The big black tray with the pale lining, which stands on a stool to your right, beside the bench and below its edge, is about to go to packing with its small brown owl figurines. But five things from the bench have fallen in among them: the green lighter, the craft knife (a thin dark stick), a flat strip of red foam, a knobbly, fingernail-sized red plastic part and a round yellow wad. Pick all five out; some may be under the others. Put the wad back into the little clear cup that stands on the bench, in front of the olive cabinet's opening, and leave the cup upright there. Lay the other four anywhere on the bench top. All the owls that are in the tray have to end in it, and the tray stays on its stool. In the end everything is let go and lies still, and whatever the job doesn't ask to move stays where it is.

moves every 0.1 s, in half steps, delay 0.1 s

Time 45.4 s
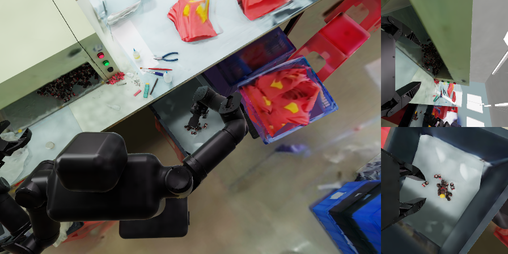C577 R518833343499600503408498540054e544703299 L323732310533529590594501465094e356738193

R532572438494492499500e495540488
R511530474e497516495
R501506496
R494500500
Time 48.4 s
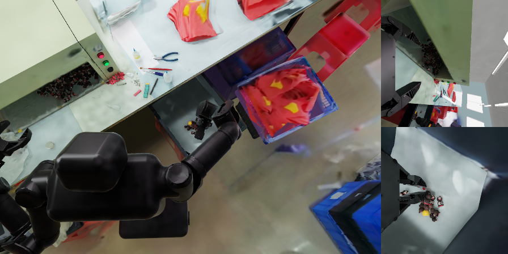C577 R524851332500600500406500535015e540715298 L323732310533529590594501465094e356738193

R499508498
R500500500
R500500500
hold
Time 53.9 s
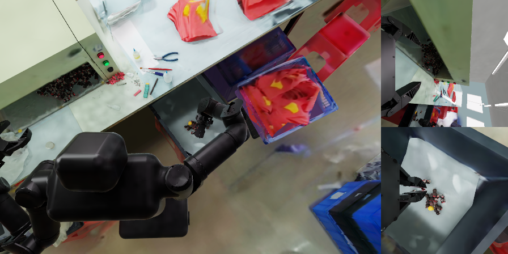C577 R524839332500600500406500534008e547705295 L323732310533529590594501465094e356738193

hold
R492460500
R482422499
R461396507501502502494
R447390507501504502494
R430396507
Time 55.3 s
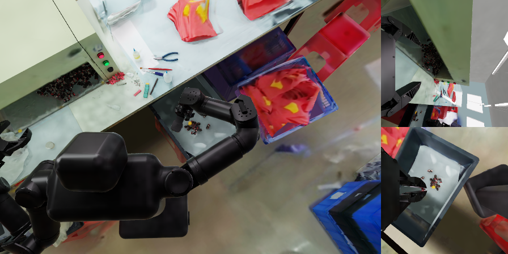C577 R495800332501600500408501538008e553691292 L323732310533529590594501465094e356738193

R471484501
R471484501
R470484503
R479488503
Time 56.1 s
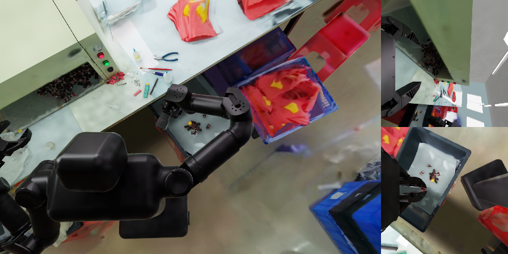C577 R476789334501600500409501541008e545689301 L323732310533529590594501465094e356738193

R402434543501502502494
R406434553502504500494
R409434558
R409434560502504500494
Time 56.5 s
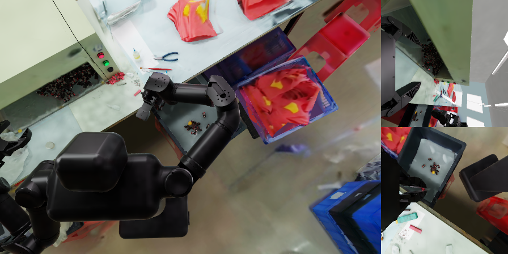C577 R459777341501600499409501542008e533686310 L323732310533529590594501465094e356738193

R412434562
R410434562502504500494
R418440554
R426446549501504502494
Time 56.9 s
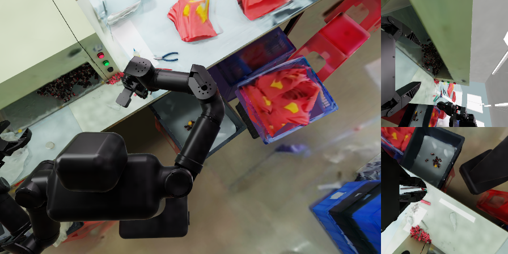C577 R440763354501600500410501544008e516682317 L323732310533529590594501465094e356738193

R450476535
R468502521
R481518512
R479520511
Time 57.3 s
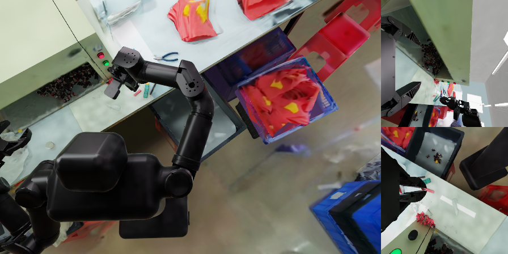C577 R433761359500600501411500546008e508681320 L323732310533529590594501465094e356738193

R479518511
R477518511
R479520511
R479522511
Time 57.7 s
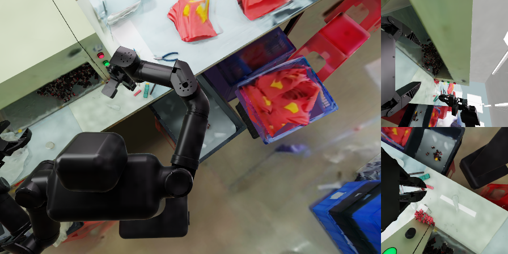C577 R429764362500600501411500546008e503684321 L323732310533529590594501465094e356738193

R483526510
R484528506
R488528505e485530500
R489528503e488532499
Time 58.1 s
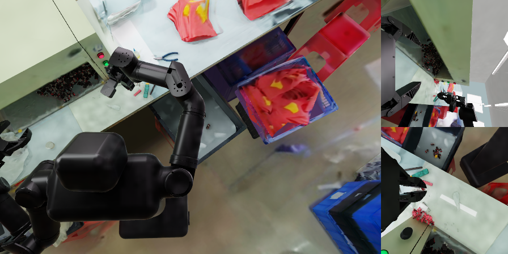C577 R426768364501600501411500546008e499687321 L323732310533529590594501465094e356738193

R492530498
R492530498
R494530499
R497530497
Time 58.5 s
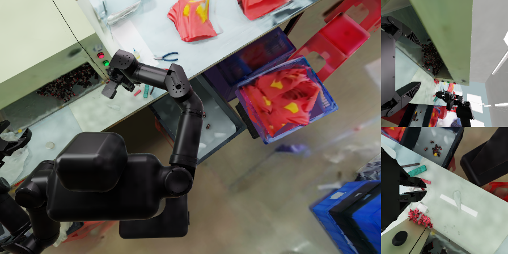C577 R425774364500600501411500546008e497691321 L323732310533529590594501465094e356738193

R499526498
R496522499
R496512499500500500514
R497506497500500500511
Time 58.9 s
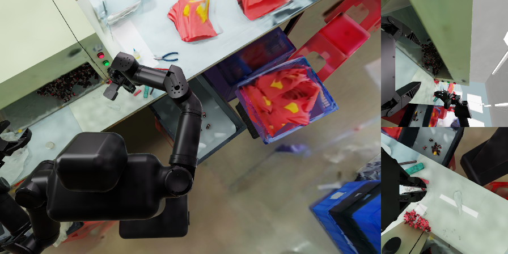C577 R425778364501600500411500546008e497693321 L323732310533529590594501465094e356738193

R496502499500498500508e500512498
R496502499e500512498
R495502497
hold
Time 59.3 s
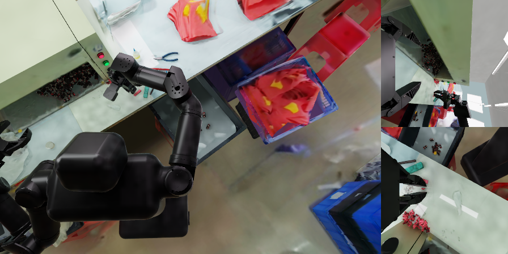C577 R425778364501600501411501545016e496695321 L323732310533529590594501465094e356738193

hold
R507466498
R514434495
R546420489501494502508
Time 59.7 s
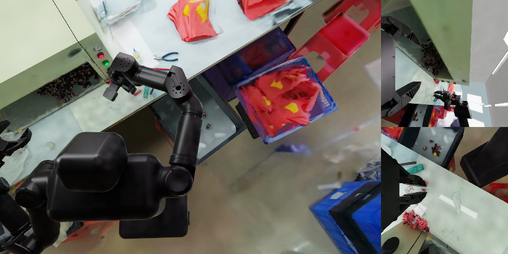C577 R426775363501600500411501545016e499693320 L323732310533529590594501465094e356738193

R574426477501488502508
R594432470500486500512
R591434467500484500509
R593436468500484500513
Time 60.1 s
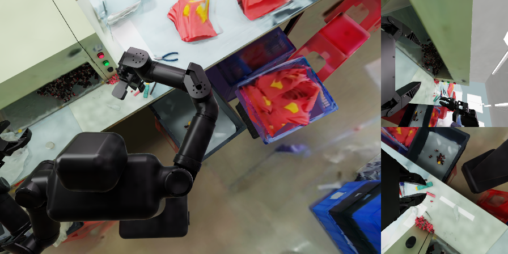C577 R441761358500600500408500538026e516685318 L323732310533529590594501465094e356738193

R595436468502484500509
R594434470502484500513
R594434470500484500509
R594436470502486500513
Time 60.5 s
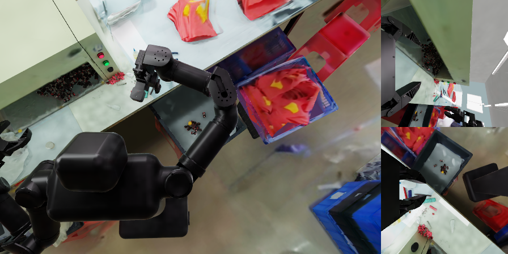C577 R461748352500600500404500527039e533679309 L323732310533529590594501465094e356738193

R594436470502486500509
R587440472502486500512e555466444
R580444477502488500508e546466448
R549468487502494499505
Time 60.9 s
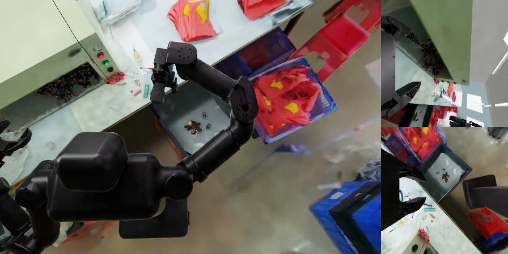C577 R478736346499600500401499517052e546674299 L323732310533529590594501465094e356738193

R517490498
hold
hold
hold
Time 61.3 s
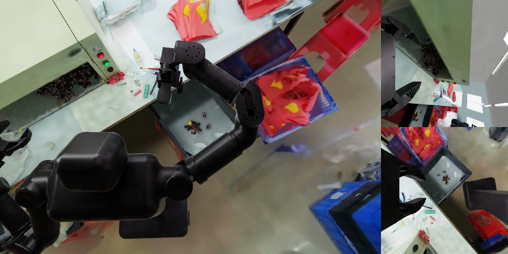C577 R482733345500600501401499516054e548672296 L323732310533529590594501465094e356738193

R498508500498500500500e497500503
R490528499496502501500e491504510
R478556499491504504500e485508519
R470586497484506506500e477514527
R467614492480510505500e469518533
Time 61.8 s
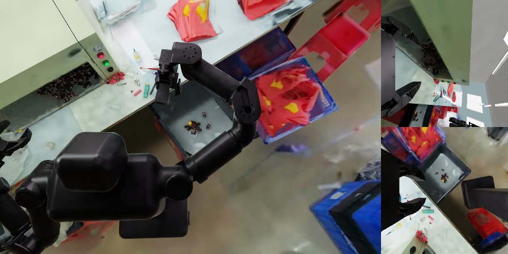C577 R479741344497600496402498517054e546673298 L323732310533529590594501465094e356738193

R468636488481512503500e464524538
R474654481481514503500e459528539
R485670478483516502500e453534540
R502680474486516497500e449538539
